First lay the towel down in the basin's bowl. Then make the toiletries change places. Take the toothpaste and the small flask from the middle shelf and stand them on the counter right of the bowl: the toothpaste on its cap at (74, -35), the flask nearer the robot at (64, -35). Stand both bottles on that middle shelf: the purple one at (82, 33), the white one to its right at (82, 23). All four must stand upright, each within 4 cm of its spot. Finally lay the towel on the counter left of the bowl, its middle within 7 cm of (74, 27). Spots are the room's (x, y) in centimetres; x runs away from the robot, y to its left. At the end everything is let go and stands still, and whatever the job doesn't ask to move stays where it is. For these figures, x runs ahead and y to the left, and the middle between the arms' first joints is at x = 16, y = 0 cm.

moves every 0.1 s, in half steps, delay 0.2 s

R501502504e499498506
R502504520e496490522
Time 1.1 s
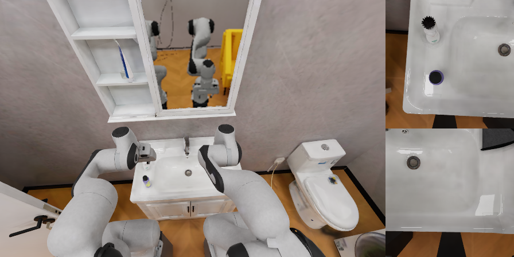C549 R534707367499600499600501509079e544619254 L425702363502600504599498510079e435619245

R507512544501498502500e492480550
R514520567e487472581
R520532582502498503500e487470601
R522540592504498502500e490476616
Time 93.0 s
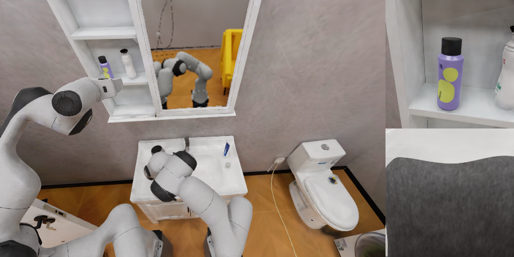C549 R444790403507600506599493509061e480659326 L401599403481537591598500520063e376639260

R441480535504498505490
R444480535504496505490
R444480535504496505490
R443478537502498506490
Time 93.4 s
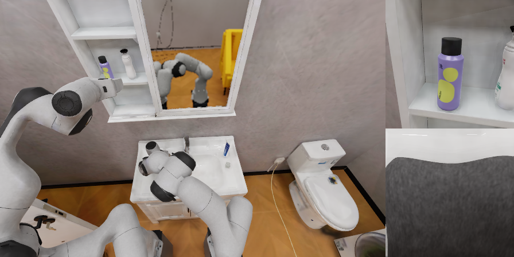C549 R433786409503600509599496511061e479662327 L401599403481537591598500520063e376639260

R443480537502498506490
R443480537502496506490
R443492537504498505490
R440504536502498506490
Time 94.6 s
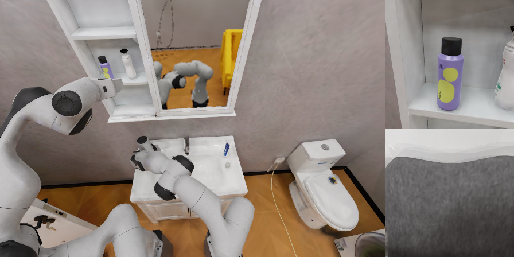C549 R411788424495599513599503515068e477683335 L401599403481537591598500520063e376639260

hold
hold
hold
R498454497
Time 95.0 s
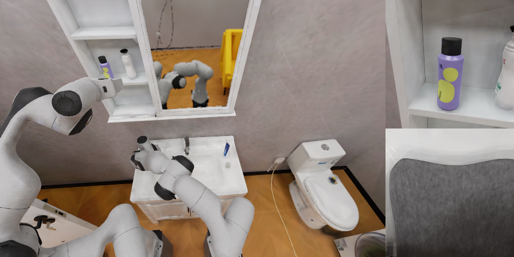C549 R411788425495599513599503515078e477682335 L401599403481537591598500520063e376639260

R498406494
R504372478494500495500
R509380461489500488500
R506444474494500492500
R501488492
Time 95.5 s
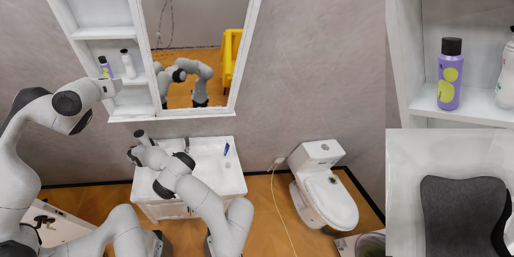C549 R410769422497599510599502516078e478670332 L401599403481537591598500520063e376639260

R505516504
R502506503
R498494501
hold
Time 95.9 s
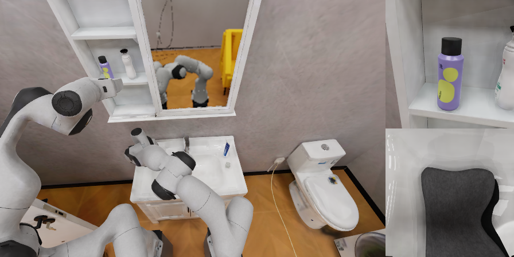C549 R411766420499600509599499515078e479666330 L401599403481537591598500520063e376639260

hold
hold
hold
hold
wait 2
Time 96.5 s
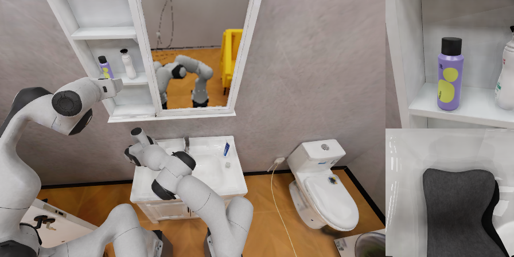C549 R411765420499600509599500515078e479665330 L401599403481537591598500520063e376639260

hold
hold
hold
hold
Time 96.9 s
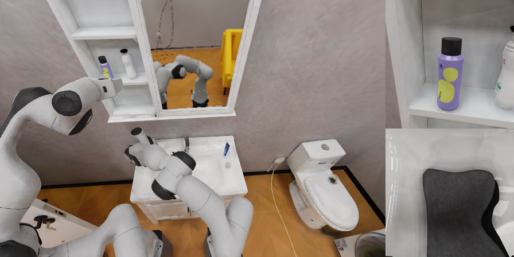C549 R411765420499600509599500515078e479665330 L401599403481537591598500520063e376639260

hold
hold
hold
hold
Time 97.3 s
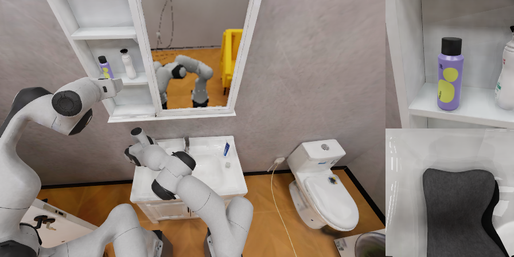C549 R411765420499600509599500515078e479665330 L401599403481537591598500520063e376639260

done
